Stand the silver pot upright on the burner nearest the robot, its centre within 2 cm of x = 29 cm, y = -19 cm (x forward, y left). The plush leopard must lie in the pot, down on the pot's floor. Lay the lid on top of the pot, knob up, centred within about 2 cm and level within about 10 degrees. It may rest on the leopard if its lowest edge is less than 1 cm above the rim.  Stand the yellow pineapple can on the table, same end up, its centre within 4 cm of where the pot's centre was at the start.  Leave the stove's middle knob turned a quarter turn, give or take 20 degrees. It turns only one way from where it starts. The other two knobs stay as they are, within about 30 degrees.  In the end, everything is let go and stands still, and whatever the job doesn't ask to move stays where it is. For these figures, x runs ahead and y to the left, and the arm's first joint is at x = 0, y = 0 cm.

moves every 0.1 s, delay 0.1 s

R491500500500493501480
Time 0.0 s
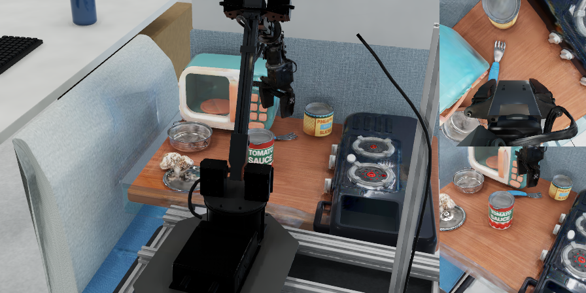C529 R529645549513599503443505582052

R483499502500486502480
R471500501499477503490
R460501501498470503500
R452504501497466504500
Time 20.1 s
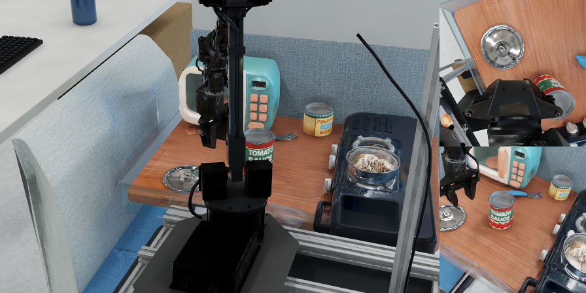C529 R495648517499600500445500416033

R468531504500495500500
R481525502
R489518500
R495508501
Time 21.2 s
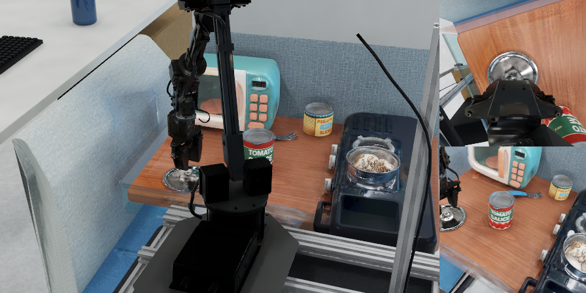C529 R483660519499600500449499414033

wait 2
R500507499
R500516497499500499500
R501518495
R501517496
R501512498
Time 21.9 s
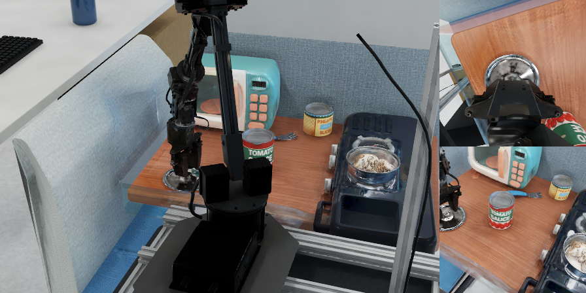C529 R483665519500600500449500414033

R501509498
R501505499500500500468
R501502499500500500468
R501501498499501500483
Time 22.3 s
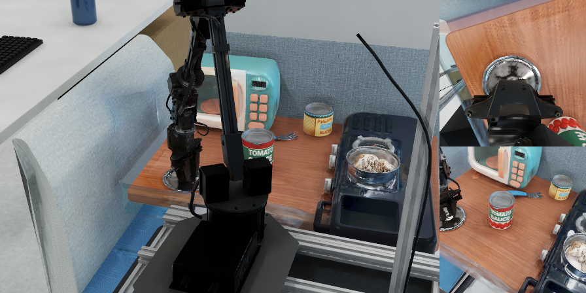C529 R483667519500600501449500414016

R501501498499500500487
R501501498499500500487
R501501498499501500487
R502487498
R502473497
R506461499
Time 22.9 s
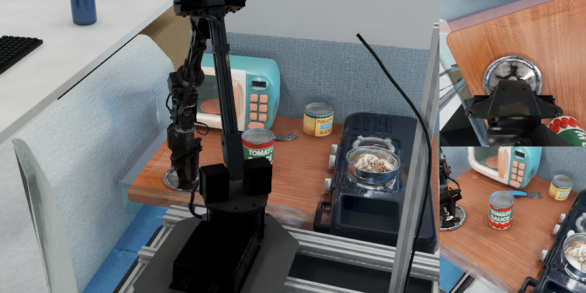C529 R483666519500600500449500414014

R509455502
R507463503
R507473504
R505485503
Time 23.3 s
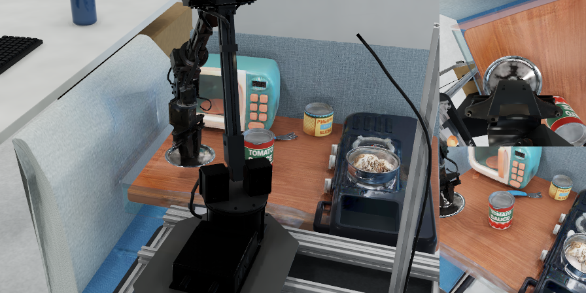C529 R485652518500600499449499414014

R504492503
R504496501
R503497500
R503496501
R503496501
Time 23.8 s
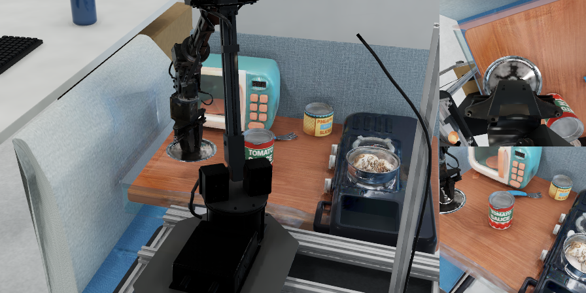C529 R485650518500600499449499414014

R502498501
hold
hold
hold
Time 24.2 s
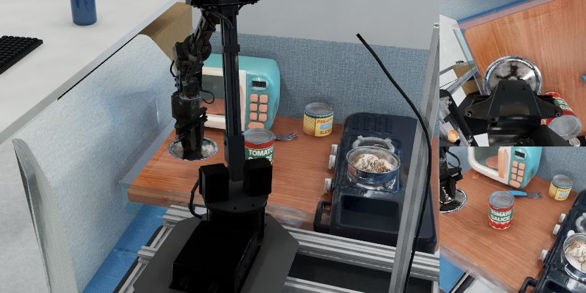C529 R486650518500600499448500414014

R509493497
R518487493
R533479492500505501490
R543475490499509501490
R554481491501521501490
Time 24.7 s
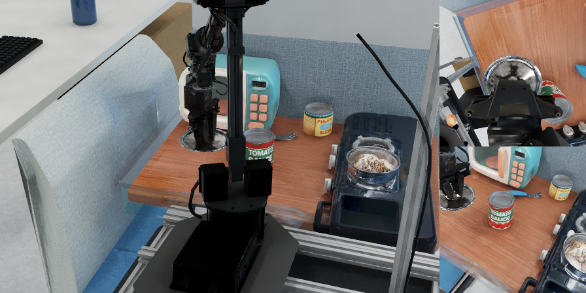C529 R494643517500600500448500415014

R560490490501531500490
R564498489499537500490
R566500490499539501490
R567502488499540501490
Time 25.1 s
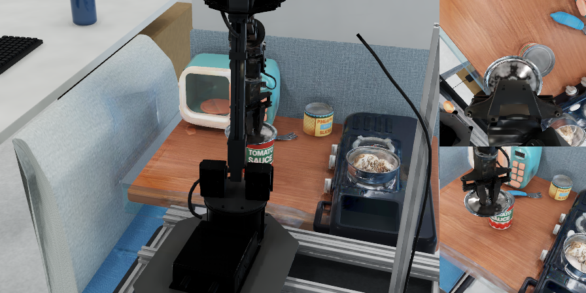C529 R517639514500600501421500439014

R567503486499540501490
R567502487499539501490
R567503486499540501490
R563503486500538501490
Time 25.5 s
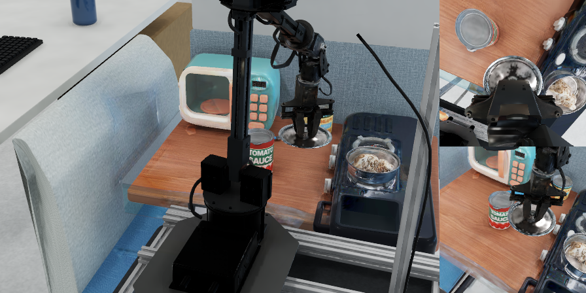C529 R542638510500600500401500487014

R559504486500535501490
R550504488499530501490
R541505489499525502490
R528511493500517501490
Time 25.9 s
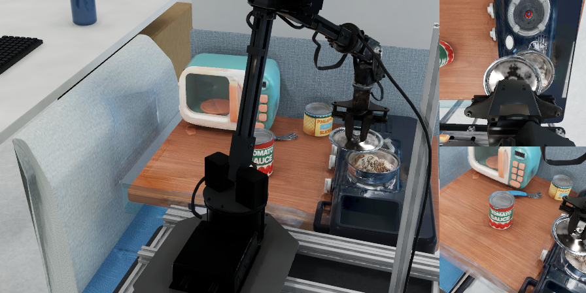C529 R564638506501600501405500530014

R520517495501512500490
R508522498500507501490
R502523500500503501490
R499519501
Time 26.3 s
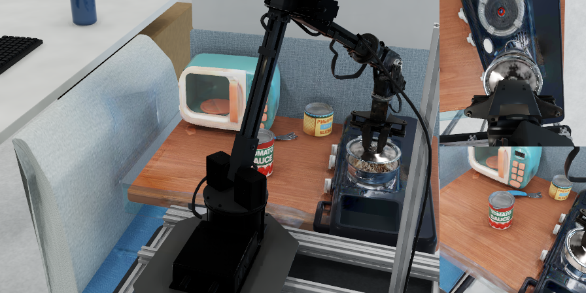C529 R570644504500600500409500542014

R498514500
R498509500500501501515
R499506501500501500515
R499505501500501500512
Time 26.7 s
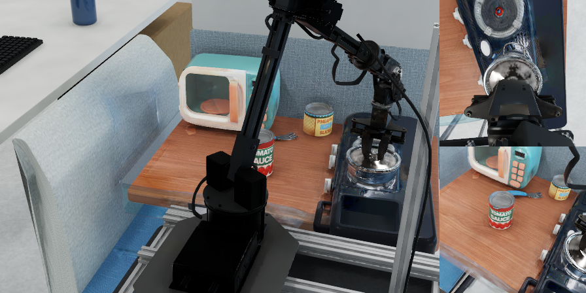C529 R570646504500600500409500542022

R499504501
R498504501
R498505500
R499503501
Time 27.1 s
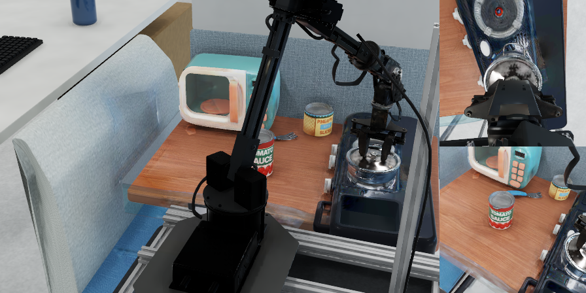C529 R571647504500600500409500542028

R499502501
hold
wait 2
R500488501
R501475501501500499500
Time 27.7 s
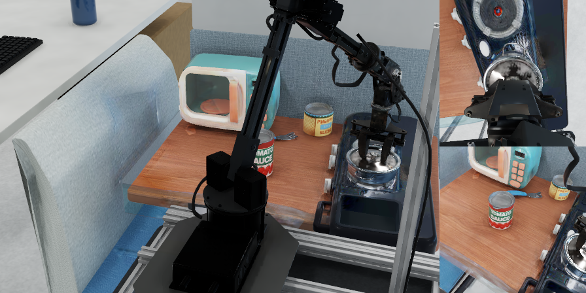C529 R570647504500600500410500543028

R497477505501504496479
R495480511503509493479
R489490519503516489491
R484496527504522485500
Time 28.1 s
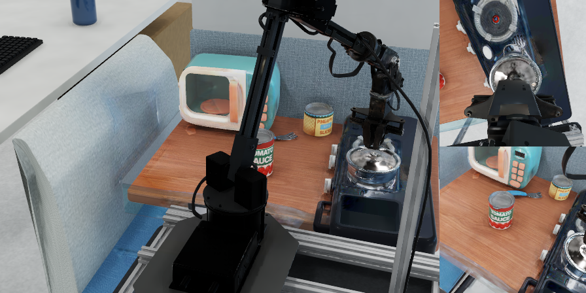C529 R570641506505600502418503558006

R478502531504524484500
R476504533504526484500
R475503534504526483500
R475501534503526482500
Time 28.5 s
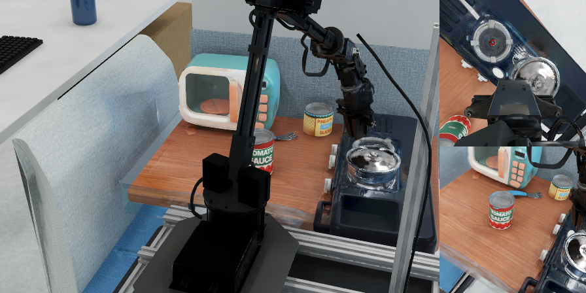C529 R563642516529596499457514589005

R476506534503524481500
R478511534503524480500
R481521531504522478500
R483529529504519476500
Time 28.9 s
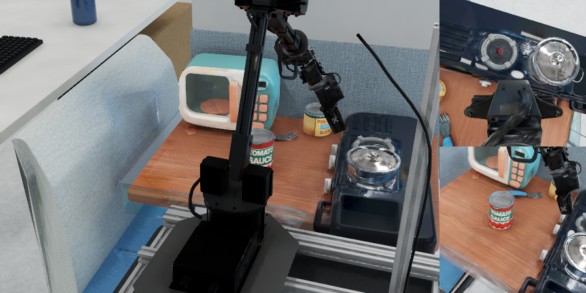C529 R557646528553584488504512599005

R486531522502515479500
R489529518500512482500
R497526508500507488500
R504526501500503494500
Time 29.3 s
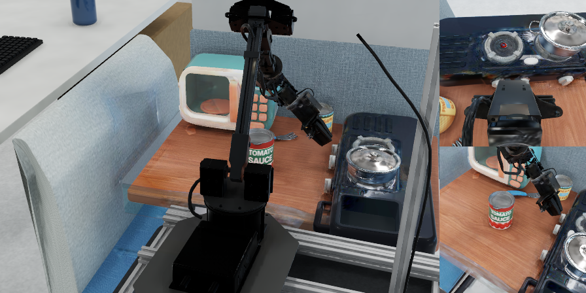C529 R553657536569568476531502595005

R507516495
R507506494
R505500497
R505498498
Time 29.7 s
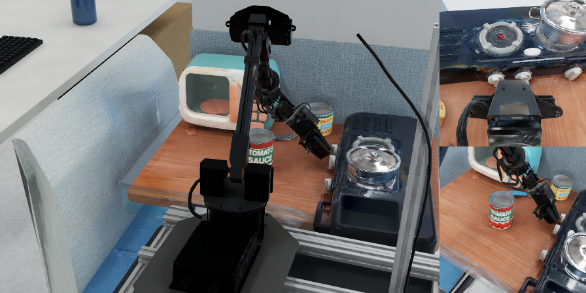C529 R554664535571565474533502594005

R504497500
R504496500
R503496501
R503497500
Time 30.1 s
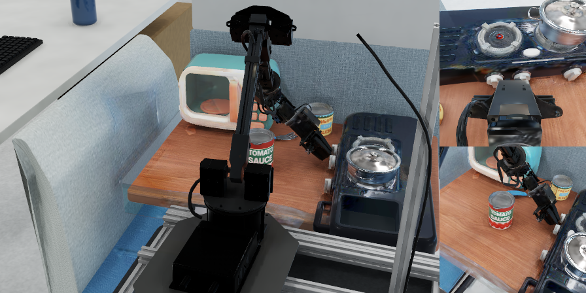C529 R554664535571565474533502594005

R503498500
R502499500
hold
hold
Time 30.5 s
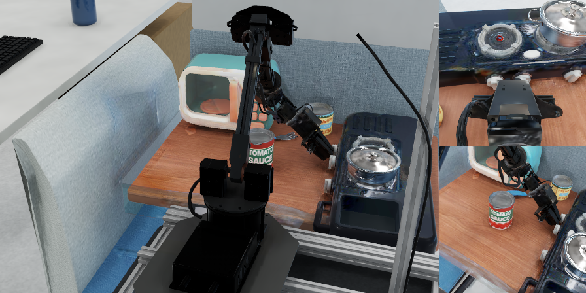C529 R555664534572564474533502594005

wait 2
R496498497501499500500
R492497493
R492497491
R493499490
R495506492499498500500
